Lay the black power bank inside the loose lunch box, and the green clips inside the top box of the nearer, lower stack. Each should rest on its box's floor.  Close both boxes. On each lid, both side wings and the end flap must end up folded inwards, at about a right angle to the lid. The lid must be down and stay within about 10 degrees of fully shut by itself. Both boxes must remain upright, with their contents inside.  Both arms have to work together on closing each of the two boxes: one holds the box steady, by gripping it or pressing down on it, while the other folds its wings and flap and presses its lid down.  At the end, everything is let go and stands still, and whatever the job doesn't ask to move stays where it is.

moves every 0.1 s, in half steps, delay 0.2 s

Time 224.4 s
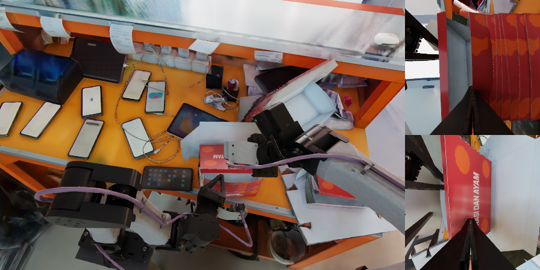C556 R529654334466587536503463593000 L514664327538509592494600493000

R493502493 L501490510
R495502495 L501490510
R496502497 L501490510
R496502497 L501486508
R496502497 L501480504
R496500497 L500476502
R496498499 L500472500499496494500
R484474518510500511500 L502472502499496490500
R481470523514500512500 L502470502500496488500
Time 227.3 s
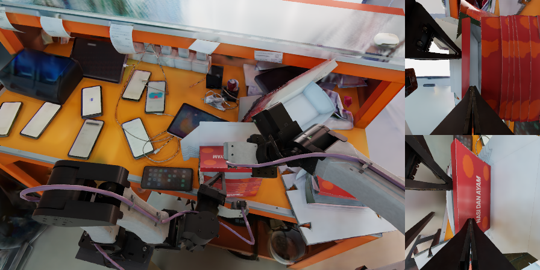C556 R529654334466588534503465593000 L514660327538507592498600493000

L500504500
L498504500
L498504500
L505506491498502500500
L512506484498504498500
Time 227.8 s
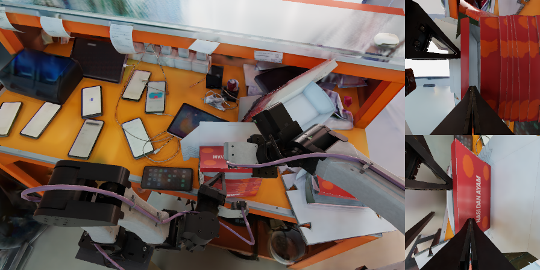C556 R529654334466588534503465594000 L514660327538508592497600493000

L515506478498506498500
L516504482
L512498486
L509496493
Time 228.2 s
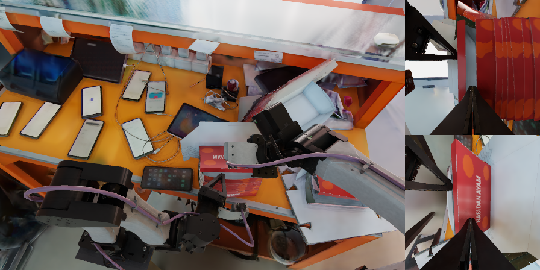C556 R529654334466588534503465594000 L515662326540508591496600493000

L509500493
L511506492
L511510492
L511508492499502492500
L509504493499502490500
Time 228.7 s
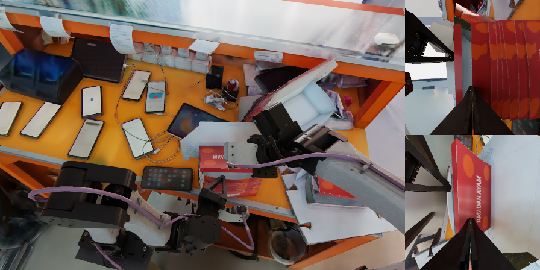C556 R529655334466588534503465594000 L515664326540509591494600493000

L507504493499502494500
L505504493
L505506493
L505506493
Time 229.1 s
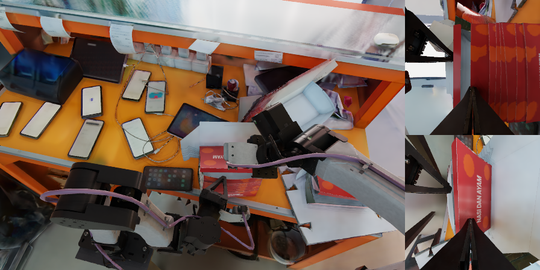C556 R529655334466588534503465594000 L516664326539508592499600492000

L503506494
L503504494
L503504496
L502504498
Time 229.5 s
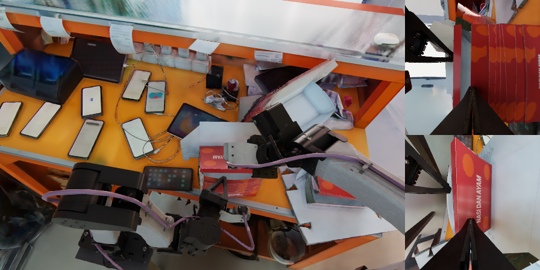C556 R529655334466588534503465594000 L516664325540507591499600492000

hold
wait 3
R502504498
R501510496498498500500
R501514494496498501500
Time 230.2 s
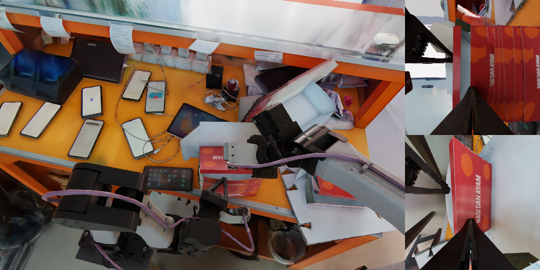C556 R529655333466588534503465594000 L516664325540507591498600493000

R499512494
R499512494496498503500
R497512496
R496510499497498504500
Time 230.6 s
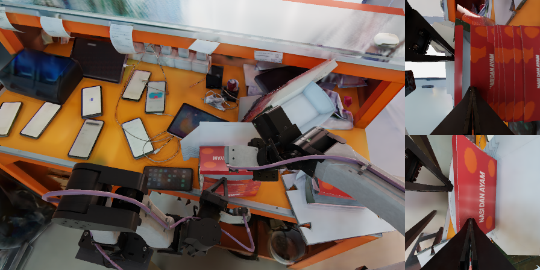C556 R531658332468589531502467595000 L516664325540507591498600493000

R496512499497498504500
R494514501499498506500
R494514501499498506500
R494518499
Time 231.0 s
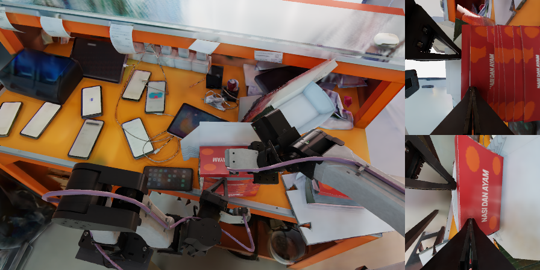C556 R531660331467590530502469595000 L516664325540508591498600493000

R496524499496496503500
R496530497494496501500
R497536494492496501500
R499540492492496499500
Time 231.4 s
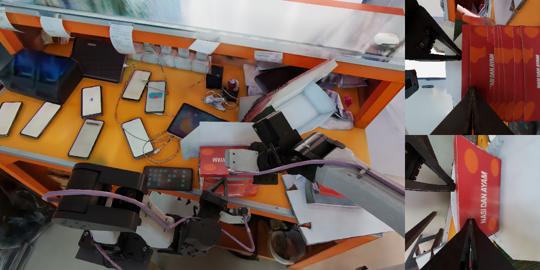C556 R530660332465588533503466594000 L516664325540508591498600493000

R500500500500500500500
R500500500500500500500
hold
hold
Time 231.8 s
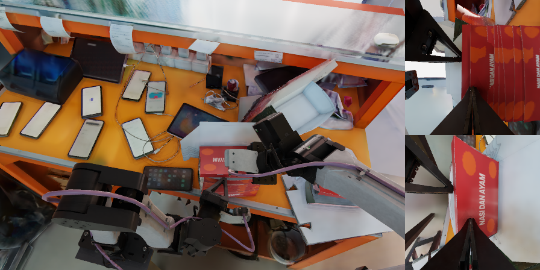C556 R529660332464587534503464593000 L516664325540508591498600493000

L502496498
L502490498
L502490498
L501486494
L500482488
L500482486
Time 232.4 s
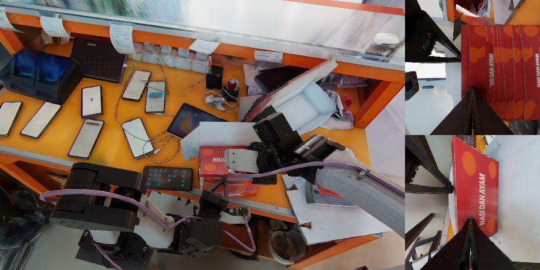C556 R529660332464587534503464593000 L516664325539508591496600493000

L500478484499500494500
L500474486499498490500
R497498504 L498468486498496488500
R497498504 L499462492500494484500
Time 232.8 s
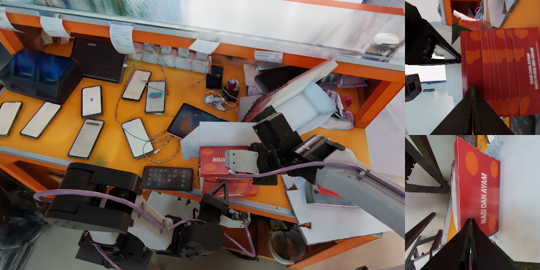C556 R530660331465587533503466594000 L517666322542511590490599493000

R498504502498500500500 L496462499500492482500
R500510500494498499500 L494464503500490482500
R502514498492498497500 L493464505500490482500
R501518496490498497500 L495462505500490482500
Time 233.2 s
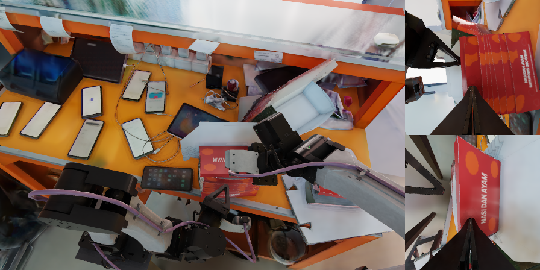C556 R530660331465588533503466594000 L517665320544512589489599492000

R500520498492498499500 L495462505500490482500
R500520500494498499500 L497466504500492484500
R498522500 L496480503500494488500
R498524500 L498492500501496494500
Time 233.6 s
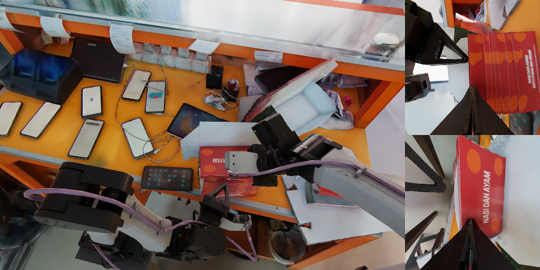C556 R530662331466589530502468595000 L517662321541509591495600492000

R498522500
R498520500
R498520500
R500520500 L502506500
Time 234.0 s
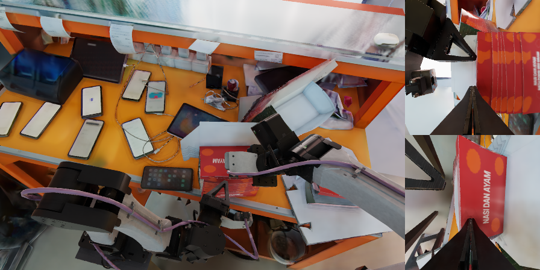C556 R530663331466589530502469595000 L516660321540508591499600492000

R500516500 L502506500
R500508500 L502504500
R500506500
R500506498
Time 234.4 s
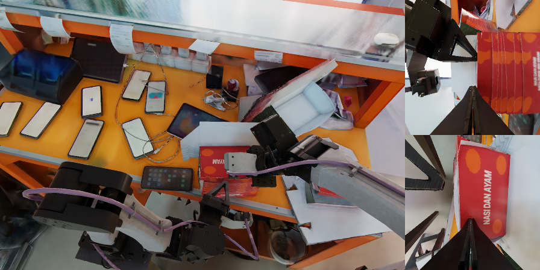C556 R530664331466589529502470595000 L516660321540508591498600493000

R502506498
R502504498
R502504498
R502506498
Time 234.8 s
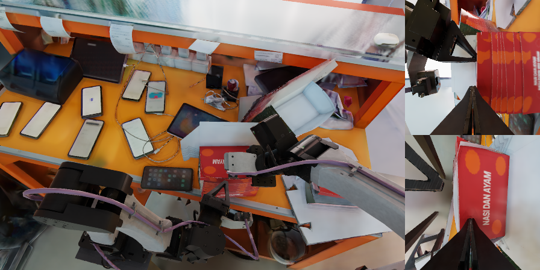C556 R530664331465589529502469595000 L517661321540508591498600493000

R502506498
R502504498
R502504498
R502504498
R502504498
R502504498
R502504498
R502486498 L486478500
R502468498 L474456499
R507432493 L461434507498496498514
R513396490 L453428514498492498508
R530374484504506503514 L450438531501482504520
R551372475506514503513 L446448546501474508513
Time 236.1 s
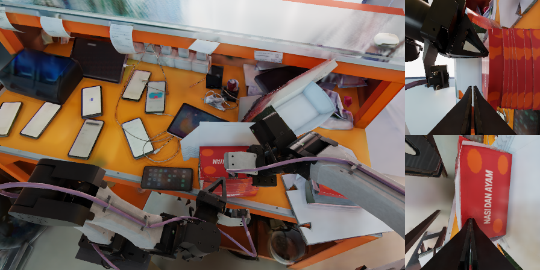C556 R531661330467591526501473596000 L513651321541508591501600491010

R573392460504522503536 L445458556501468510531
R581402457506528503526 L447460557501466508523
R584412461506532503514 L449462555503468504513
R584420463508536503526 L451462555503468504523
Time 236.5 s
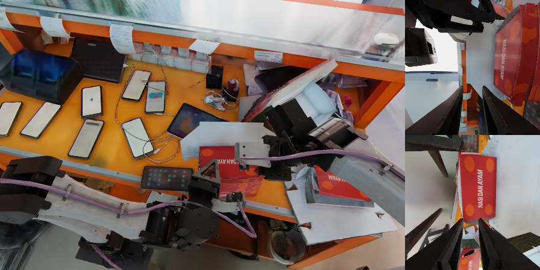C556 R539648327469591528508473596038 L507642328530509595500600491044

R586426462508536501526 L449458555502466502523
R582430465508536501514 L454454550502468500512
R563442473508528501500 L462464535502476498500
R553446477508524501526 L464472529502478498523
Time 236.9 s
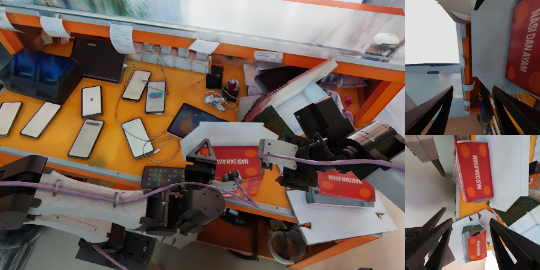C556 R551640321474591532522473594064 L502637337515509598499600491067

R546446482510522503526 L465474527502480498523
R546442482512520502513 L465470527503480496513
R540440485515518504500 L469472522503482496500
R534444485515516504500 L472476518503484496500
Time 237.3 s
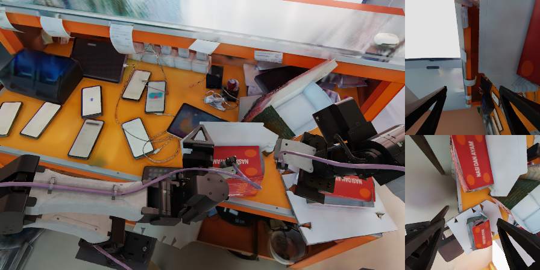C556 R558638318478592532531475592089 L500634341507509599498600491089

R527450490512514502500 L476476515503486496500
R525452491512512502500 L478478513503486496500
R523452493514512502500 L478480513503488496500
R525452493515512504500 L478480513503488496500
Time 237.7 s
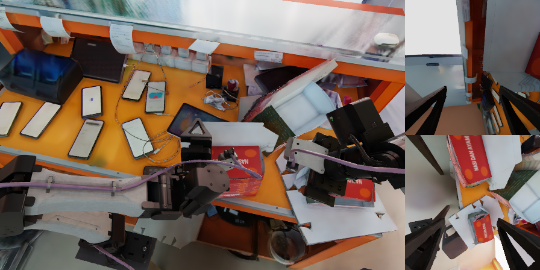C556 R561636317479592533535475590089 L498632343503509600499600491089

R525452491515512504500 L478480513503486496500
R521452493517510504500 L479480511503488496500
R515454494516508502500 L483482506503490496500
R510458497516506502500 L484488504503492496500
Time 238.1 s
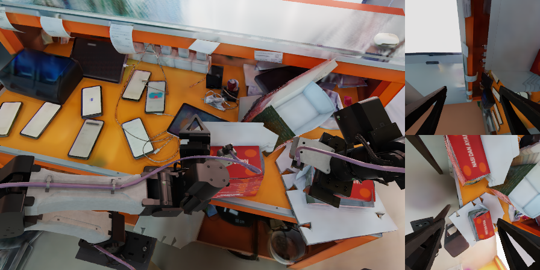C556 R564635316481592534538475589089 L497631345501509600499600491089

R510458499514506502500 L484490504501492496500
R508460499515506504500 L484490504503492496500
R508460499515506504500 L484488504503492496500
R506466499514506502500 L486490502503494496500
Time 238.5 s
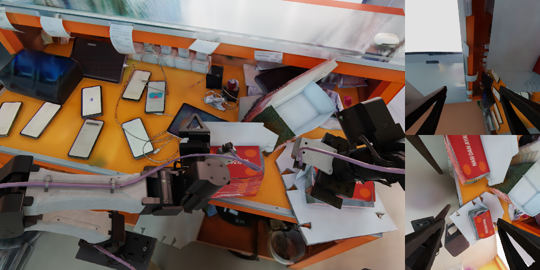C556 R564634315481592534538475589089 L496631345500509600499600491089

R506478499508504501500 L490492501501496496500
R502492502 L494494501
L496496501
R498504502
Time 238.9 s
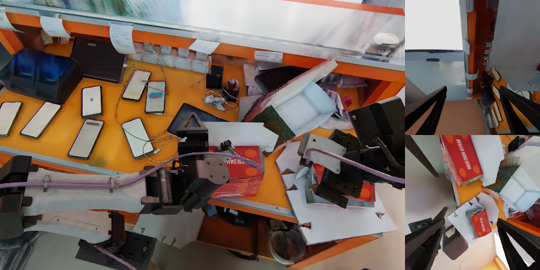C556 R565629315481589541541470586089 L495630345497508600501600492089

R498504502
R498504502
R498504502
R498504500
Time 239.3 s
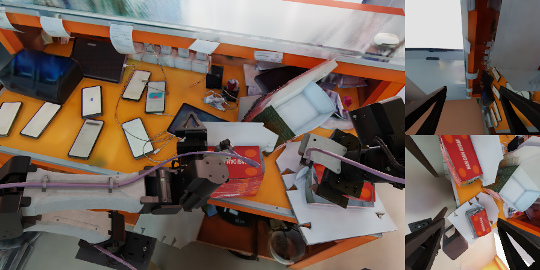C556 R565629315481589541541470586089 L495630345497508600502600492089

hold
hold
hold
hold
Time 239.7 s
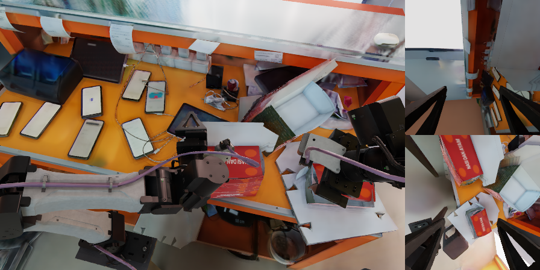C556 R565629315481590540541470586089 L495629345497508600502600492089

hold
hold
hold
hold
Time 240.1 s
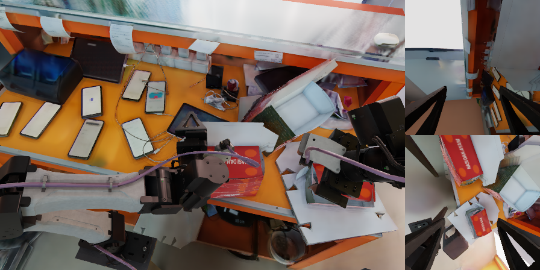C556 R565629315481590540541470586089 L495629345497508600502600492089

hold
hold
hold
hold
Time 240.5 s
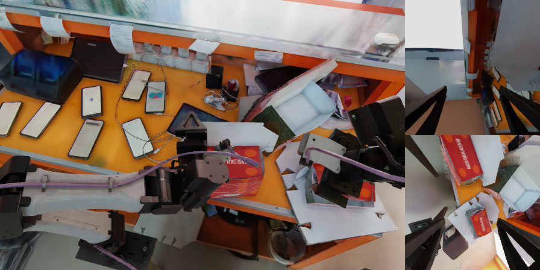C556 R565629315481590540541470586089 L495629345497508600502600492089

hold
hold
hold
hold
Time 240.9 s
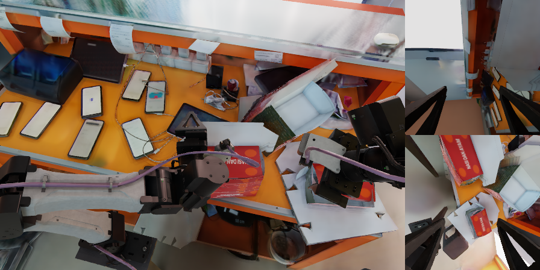C556 R565629315481590540541470586089 L495629345497508600502600492089

done
